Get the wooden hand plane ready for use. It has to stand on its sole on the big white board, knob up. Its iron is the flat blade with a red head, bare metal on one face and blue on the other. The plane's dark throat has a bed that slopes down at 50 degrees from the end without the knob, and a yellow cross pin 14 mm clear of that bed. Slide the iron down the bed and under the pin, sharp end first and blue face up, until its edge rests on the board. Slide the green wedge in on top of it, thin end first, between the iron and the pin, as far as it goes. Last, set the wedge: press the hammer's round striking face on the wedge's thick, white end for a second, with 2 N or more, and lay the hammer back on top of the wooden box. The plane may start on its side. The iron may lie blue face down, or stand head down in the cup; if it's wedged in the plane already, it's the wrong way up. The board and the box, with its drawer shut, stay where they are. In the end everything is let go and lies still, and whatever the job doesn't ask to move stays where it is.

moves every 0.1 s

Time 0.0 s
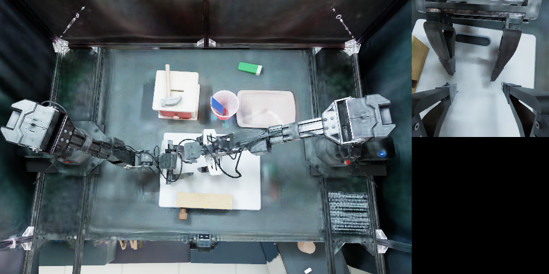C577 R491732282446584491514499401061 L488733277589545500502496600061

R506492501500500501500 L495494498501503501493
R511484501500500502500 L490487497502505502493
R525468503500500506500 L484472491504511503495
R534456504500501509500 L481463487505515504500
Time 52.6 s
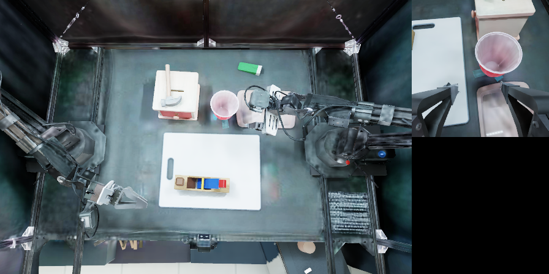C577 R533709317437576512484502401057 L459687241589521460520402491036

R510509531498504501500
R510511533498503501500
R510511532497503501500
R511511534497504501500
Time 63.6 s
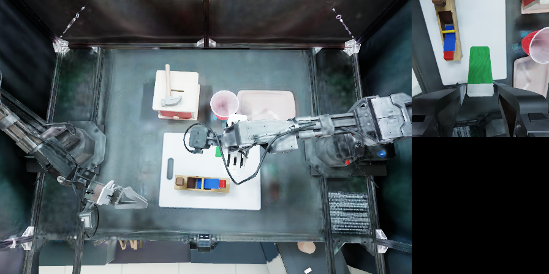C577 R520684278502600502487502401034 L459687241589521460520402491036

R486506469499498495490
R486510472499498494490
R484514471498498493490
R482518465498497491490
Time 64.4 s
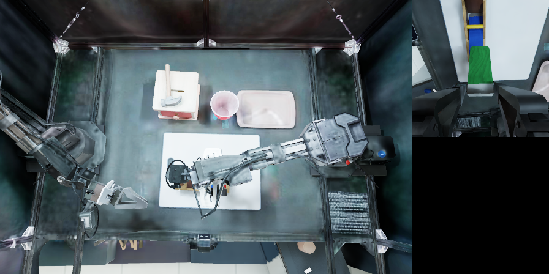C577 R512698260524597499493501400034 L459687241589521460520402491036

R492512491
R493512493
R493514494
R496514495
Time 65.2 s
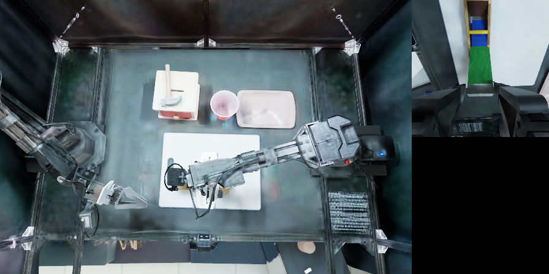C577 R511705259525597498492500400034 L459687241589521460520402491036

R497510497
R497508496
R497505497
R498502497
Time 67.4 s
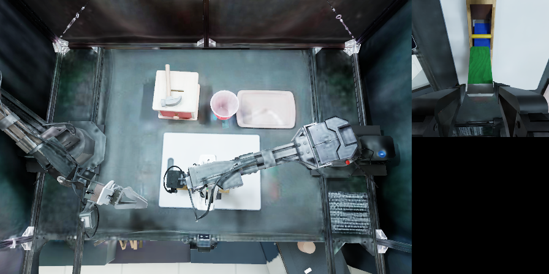C577 R509708258524597498493499400034 L459687241589521460520402491036

R500513502
R500513502
R500515503
R500515504
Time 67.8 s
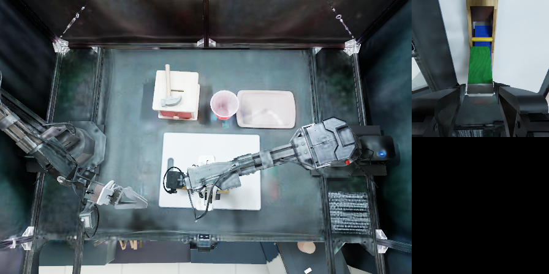C577 R509711258524597498493499400034 L459687241589521460520402491036

R499515504
R498514504
R497514503
R496513504
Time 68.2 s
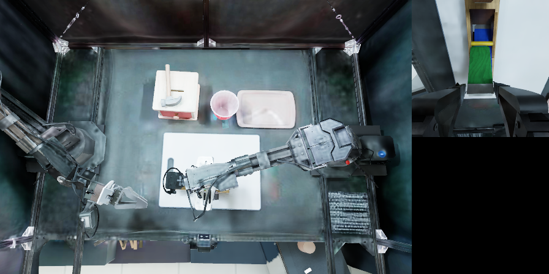C577 R508715258524597498494500400034 L459687241589521460520402491036

R494512504
R492513503
R492510503500500501490
R492510503500500502490
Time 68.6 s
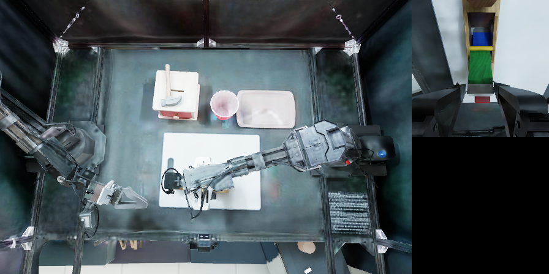C577 R506718258524597499494500400034 L459687241589521460520402491036

R491511504501501506490
R492514503501501508490
R494513504501501508490
R495508503501501508490
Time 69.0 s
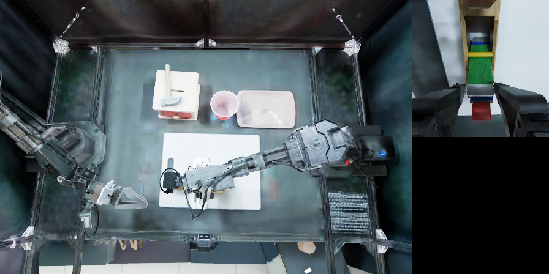C577 R503724259517599499494500400035 L459687241589521460520402491036

R494505502500501506490
R493503502500501504490
R491504503
R491506503
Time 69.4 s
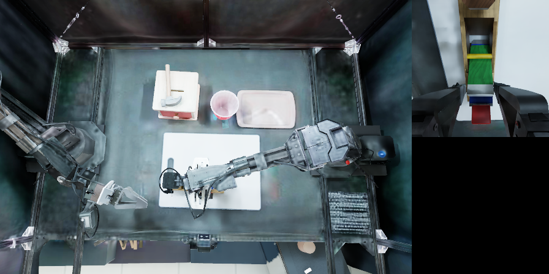C577 R501724258513599499494500400034 L459687241589521460520402491036

R491506503
R491507503
R491508504
R491508504
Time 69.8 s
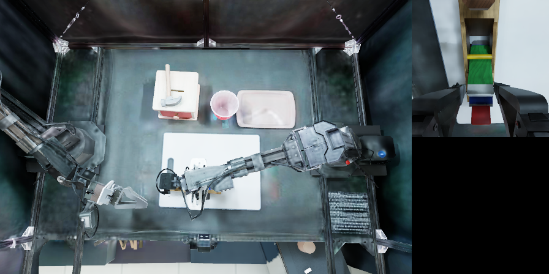C577 R499724258512599499494500400035 L459687241589521460520402491036

R492508505
R493509505
R495508506
R497508506
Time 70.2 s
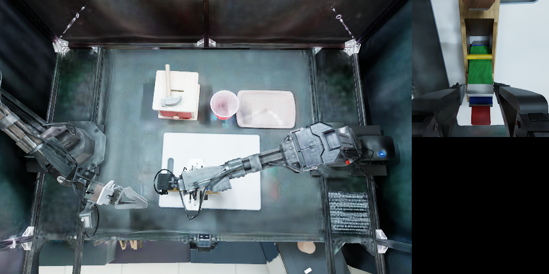C577 R497724258511599499494500400035 L459687241589521460520402491036

R498508507
R498509507
R498508507
R498509507
R498508507
R498509507
R498508507
R498508507
R499504504500500500518 L500495503500502500500
R500500500501500499518 L501490507499504501500
R500500501501500499516 L503485522498502504500
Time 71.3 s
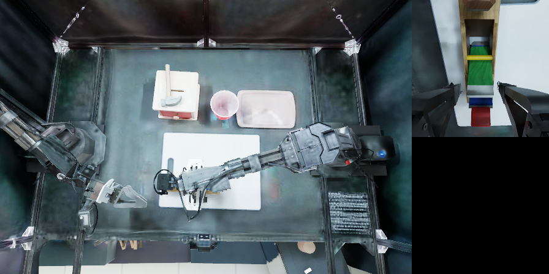C577 R497724258512599500494500400050 L458685242587523457521403491036

L504482532498501505500
L503483530499500504500
R500499501 L504486533500497504500
R500497500 L504490534501496505500
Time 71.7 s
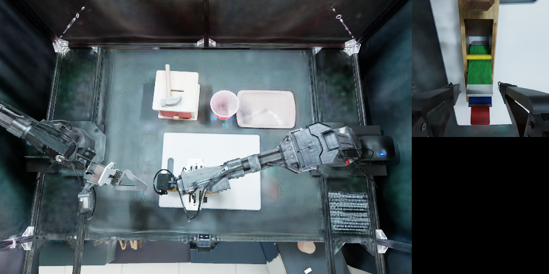C577 R497724258512599500495501400051 L459681253586528458527404491036

R499496501 L506492540501494505500
R499497501 L505493529501495503500
R499488501 L504495528500495504500
R499480501 L504497531500494505500
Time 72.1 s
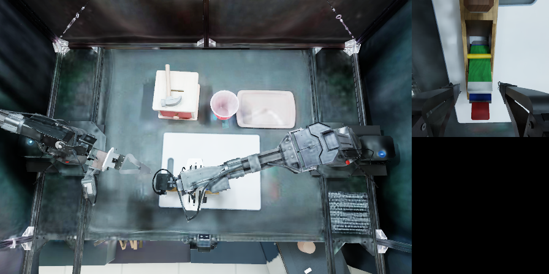C577 R497721258512599500495501400051 L461681265587535465533406490036

R500475501 L506497542500491506500
R500481501 L505496530500493504500
R505474502 L504497529500493506500
R510466504 L504498530500493507500
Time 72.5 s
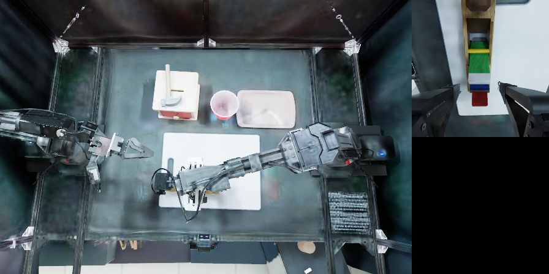C577 R498716258514599501495501400051 L462682276587541473541409493036

R513456505 L506500541501490509500
R519452506499501503500 L506503542500491510500
R525456509 L505504539499492511500
R529460509 L505504538499492512500
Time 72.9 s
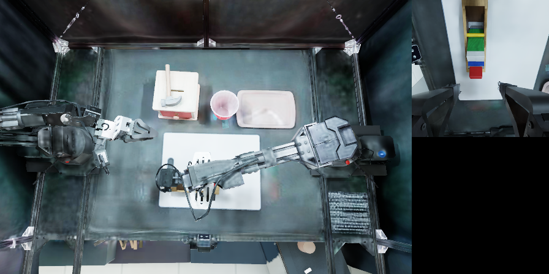C577 R504703260513599500495501400051 L463684290583553483553415497036

R522473508 L504501525499495508500
R524476508 L504502524498495508500
R530476510 L504502526498495509500
R535472511 L504504533497494512500
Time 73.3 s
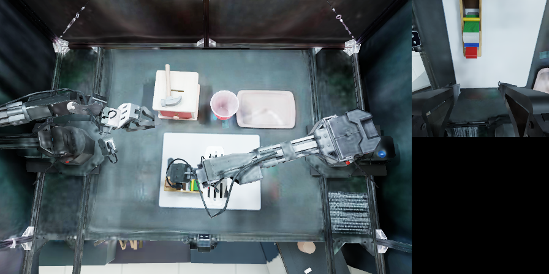C577 R513694262512599500495501400051 L464686300577562487563422501036

R526479509 L503501524498495508500
R526480509 L503503523497496509500
R530479510 L504504524497497510500
R535474511 L504505531496496512500
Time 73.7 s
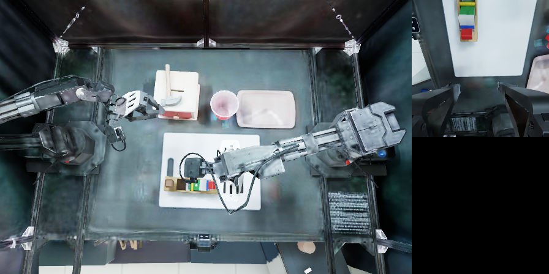C577 R522687265512599500495500400051 L465688308569572489573432506036

R525482508 L503502522497497508500
R520486507 L503503524495497510500
R519487507 L504507530494497514500
R516490506 L503505526495498512500
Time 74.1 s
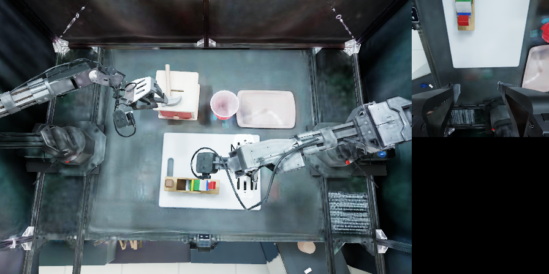C577 R529681266512599500495500400051 L466691318557581487582444512036

R510495504 L502506527495499513500
R505500503 L503508528493500515500
R503500503 L502511531492500518500
R503501502 L502511530493501518500
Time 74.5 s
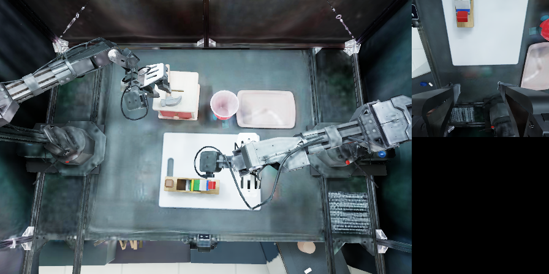C577 R530680267512599500495500400051 L466696328540589480591462516036

R502500502 L502505519495501512500
L501505514495502511500
L501504511495503511500
L501505511495503512500
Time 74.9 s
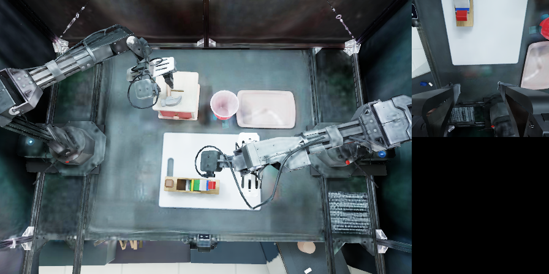C577 R531680267512599500494500400051 L467700333524593474597479515036

L501501507497502507500
L500500506498501506500
L501500505498502506500
L500501504497503507500
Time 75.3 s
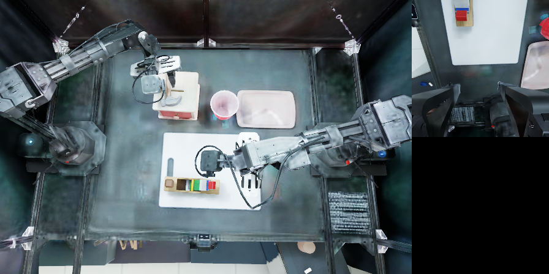C577 R531680267512599500494500400051 L467703335514594470599490513036

L501500503497503507500
L500498502498502505500
L500498501498502505500
L501499500498503506500
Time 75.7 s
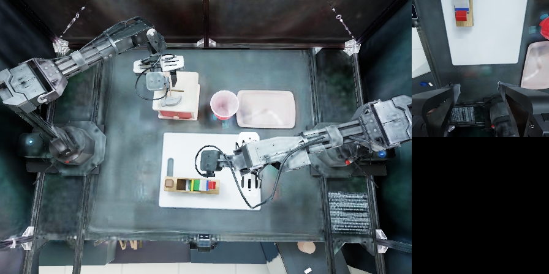C577 R531680267512599500494500400051 L466705337505594467599499512036

L501498499499503504500
L502495498
L502493497
L502493497
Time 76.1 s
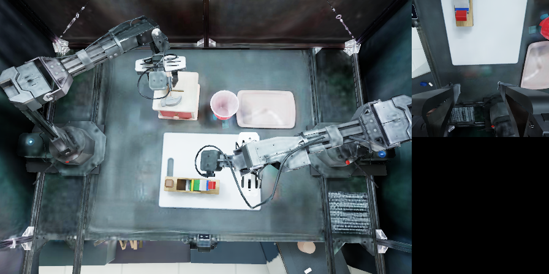C577 R531680267512599500494500400051 L466706337501594466599502510036

L502493497
L502493497
L502493497
L502494498
L501495499
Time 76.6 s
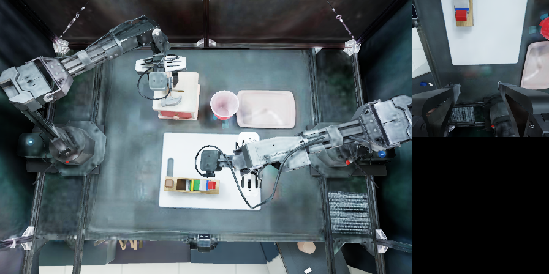C577 R531680267512599500494500400051 L466705336501594466600502510036

L501496499
L501497499
hold
hold
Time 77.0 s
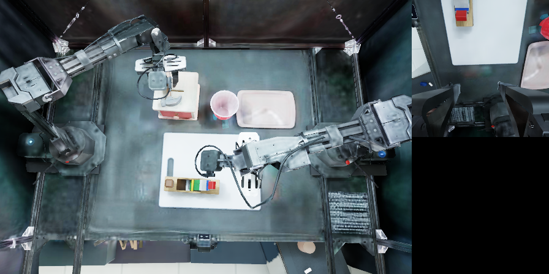C577 R531680267512599500494500400051 L467704336502594466600501509036

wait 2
L500501500
L500503500
L500506500499499500500
L500509500
L498511500
L497513500
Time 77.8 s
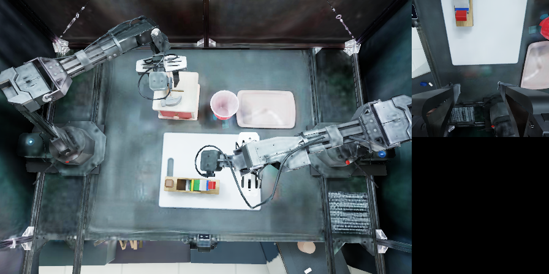C577 R531680267512599500494500400051 L468705336504594467599499510036

L497514500
L496514500
L496516500
L497516500
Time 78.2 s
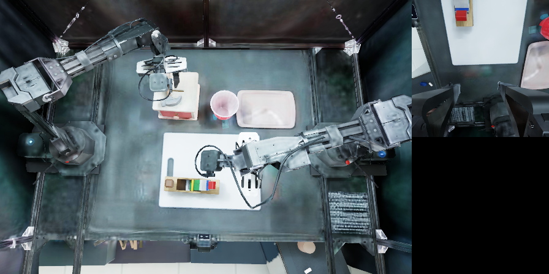C577 R531680267512599500494500400051 L468707336505594467599499510036

L496517500
L496517500498499502500
L496518499498499502500
L496517500
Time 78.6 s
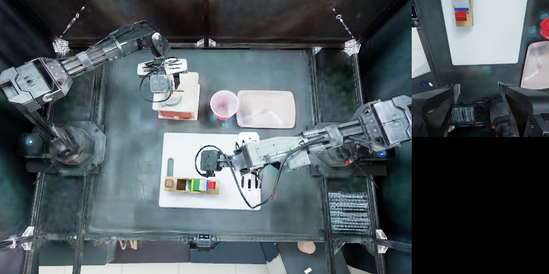C577 R531680267512599500494500400051 L468709336505594467599498511036

L495518499498500503500
L495518500498500503500
L496517500498500503500
L496517500
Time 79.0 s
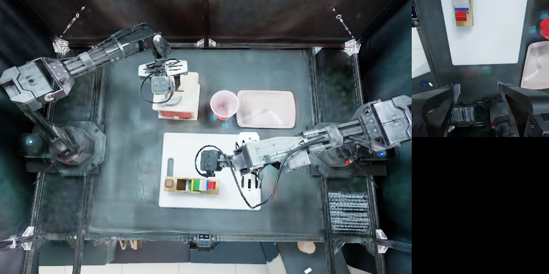C577 R531680267512599500494500400051 L468711336505594467599499511036

L495518500
L495518500
L495518500
L495518500
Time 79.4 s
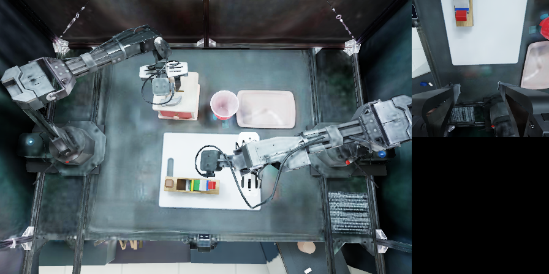C577 R531680267512599500494500400051 L468714336505594467599499511036

L495517499
L495515500
L500500500500500500500
L500500500
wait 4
R507498502500499498500 L497500500499500501500
R515494504 L494499500499501503500
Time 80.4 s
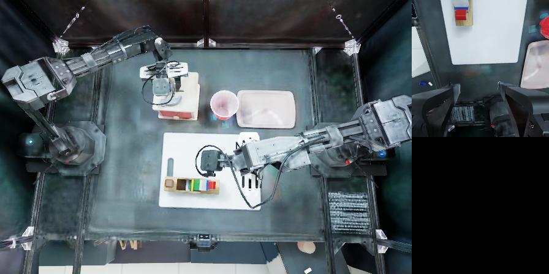C577 R532680267513599500494501400051 L468714336504594467599499511036

R527495507500500497500 L495499500
R536500510500500496500 L497500501
R534503510500500496500 L498502501
R529504509500499497500 L499502501500500501464
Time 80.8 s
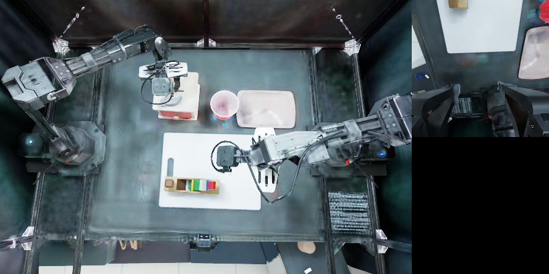C577 R542679270516599500494501400051 L467714336503594466600501510029

R527506509500499497500 L499502501500499500464
R518505506 L499500501503499500478
R508504503 L499498500506498500488
R502503501 L499495498512497501488
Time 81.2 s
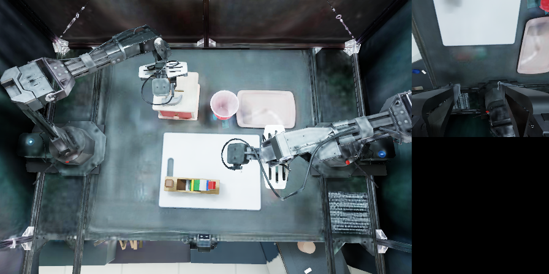C577 R548679272517598500495501400051 L467713337503596471599500512013

R501503501 L500492496517496501488
R500503501 L503490494520497500490
R500503501 L504488493521498498490
R500502501 L505488491521498496490
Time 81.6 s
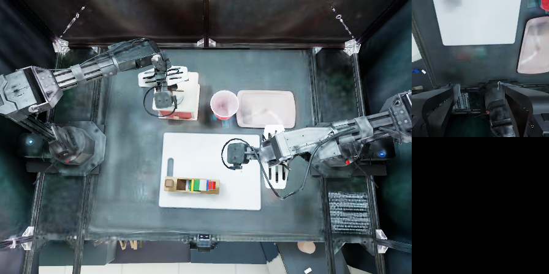C577 R548680272518598500495501400051 L469709335505600494599496516013

L506488489522499495490
L508489487521500493490
L511490485521502491490
L513489483519503489490
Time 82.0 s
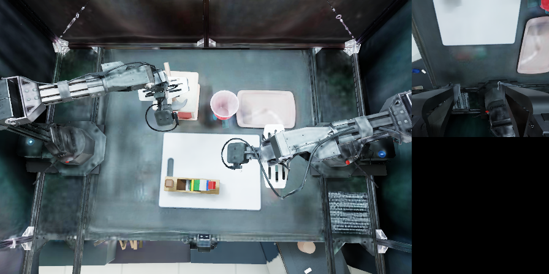C577 R548680272518598500495501400051 L472704330515597519597482515013

L514490480518504487490
L516490477516505486490
L518490475515506485490
L520490473513508483490
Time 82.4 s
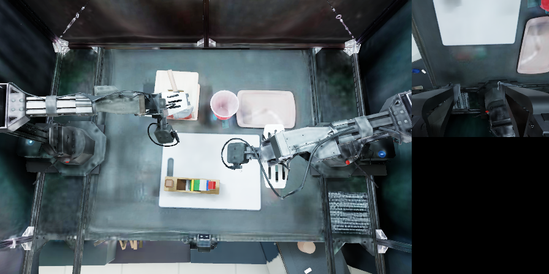C577 R548680272518598500495501400051 L478700322533588535592462506013

L521491471511509482490
L523491469509510482490
L523492467507511482490
L515496478505508488490
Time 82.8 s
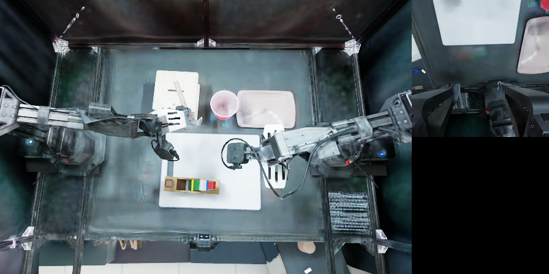C577 R548680272518598500495501400051 L486696311555574538582443493013

L516497477503509489490
L518497473501510487490
L515498476500509490490
L517498472499510490490
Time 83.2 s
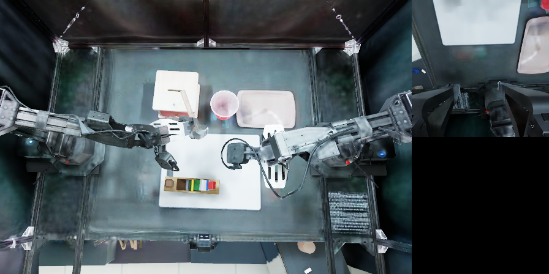C577 R548680272518598500495501400051 L492694303568565532572432486013

L519498470497510488490
L516502473498509491490
L517504469497512493490
L519507466494513493490
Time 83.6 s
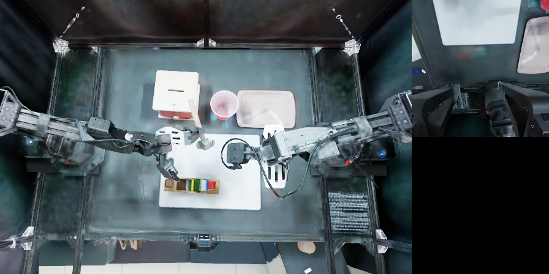C577 R548680272518598500495501400051 L498691294580557521560422482013

L516508471494511495490
L516509468493512496490
L518510465491513497490
L515508471492511497490
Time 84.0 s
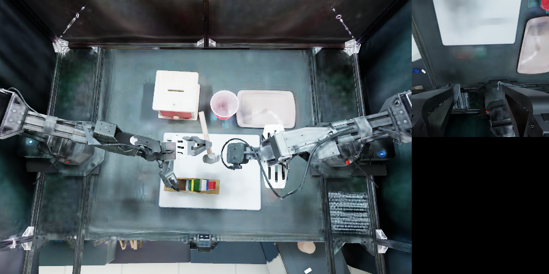C577 R548680272518598500495501400051 L503692283585553505553417482013

L516507469489512497490
L518508465487514498490
L516512465484515498490
L513515469483514499490
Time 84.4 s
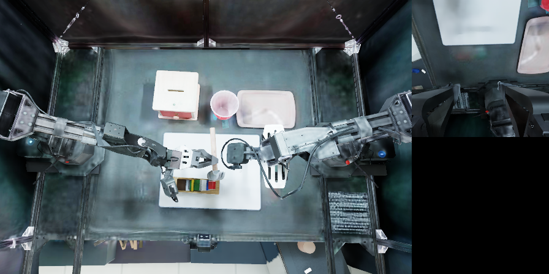C577 R548680272518598500495501400051 L507694271586548483547413487013

L506520480483512501490
L501523486485511502490
L498519493490507502490
L494522498494503503490
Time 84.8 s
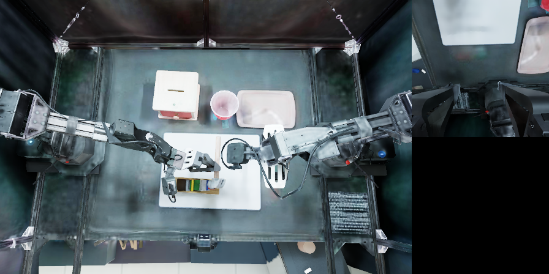C577 R548680272518598500495501400051 L508698266583544466545411495013

L492522499497501503490
L491522500497500503490
L492521501497500503490
L494518501497500503490
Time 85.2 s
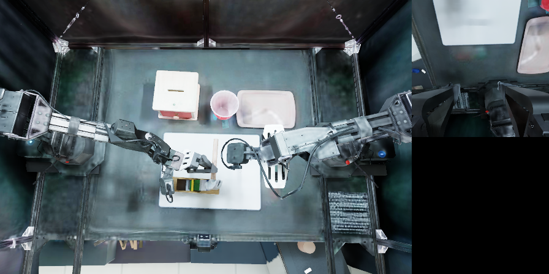C577 R548680272518598500495501400051 L506702265582544465546411496013

L495516502498500503490
L495515503
L494515502
L494516502
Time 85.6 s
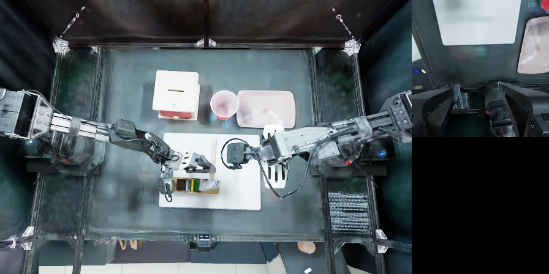C577 R548680272518598500495501400051 L505704266582545464546411496013

L495515502
L496513502
L497511502
L497509502
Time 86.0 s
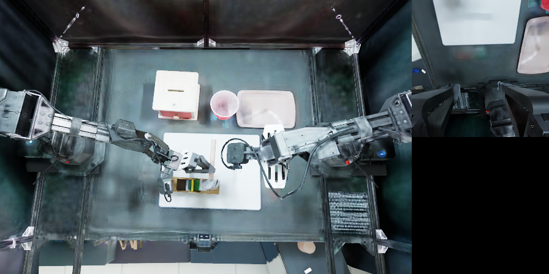C577 R548680272518598500495501400051 L505705266582545464546412496013

L497510502
L498509502
L497509502
L498507502
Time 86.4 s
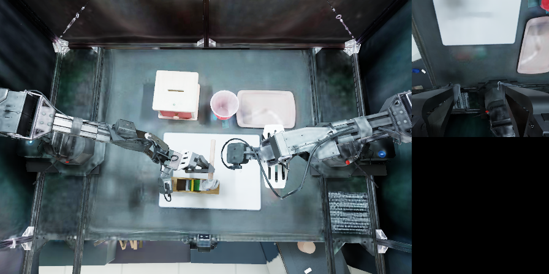C577 R548680272518598500495501400051 L504707266582545464547412497013

L499505501
L499502500
hold
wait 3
L499501500
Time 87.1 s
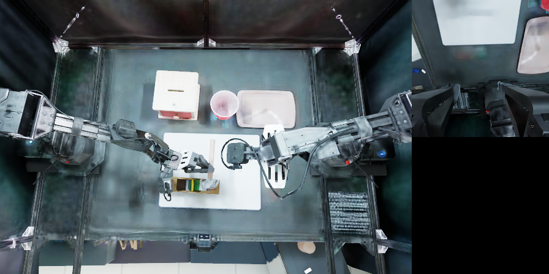C577 R548680272518598500495501400051 L504708266581546464548412497013

L499502500
L498504501
L497506501
L497506501
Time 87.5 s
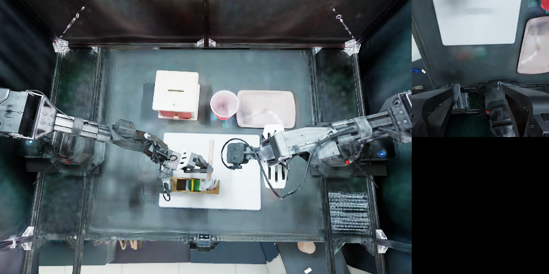C577 R548680272518598500495501400051 L503709266581546464548412497013

L497506502
L497507501
L497507502
L497508502
